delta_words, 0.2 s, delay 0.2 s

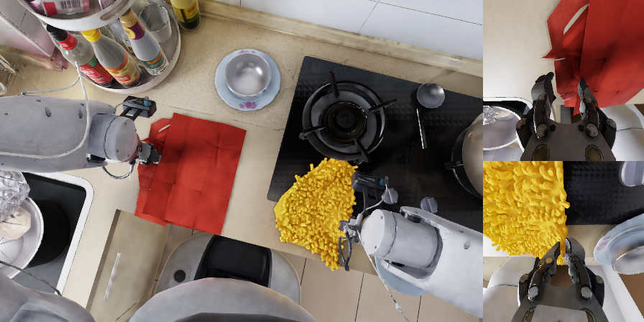R 262 761 -39, 1 100 3, 97 0 -24, 9. L -234 768 136, 3 100 2, 98 -3 -22, 45. Camera 807, 0 99 16, 100 0 0

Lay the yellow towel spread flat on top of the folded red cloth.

R left 25 up 32 near 8 tipaway 0 close 9 L left 2 up 28 tipaway 2 tipright 3 open 1
